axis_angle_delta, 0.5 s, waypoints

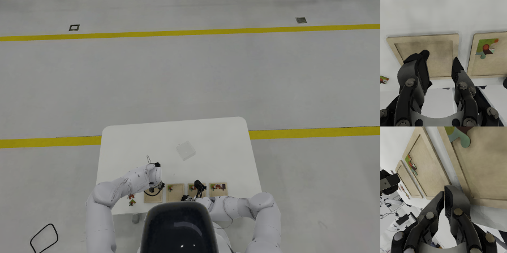R 358 13 12, 41 55 -73, -44 -58 -69, 0. L 426 156 37, 0 1 -100, -8 -100 -1, 30. Camera 27 -28 1445, 50 -2 -87, -7 -100 -1

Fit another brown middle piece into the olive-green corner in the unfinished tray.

right position: 0.0 0.0 0.0; rotation: 0.44 0.20 -0.88 0.1
left position: -1.5 21.4 -0.4; rotation: 0.06 -0.02 -1.00 9.7; gripper: 3.1
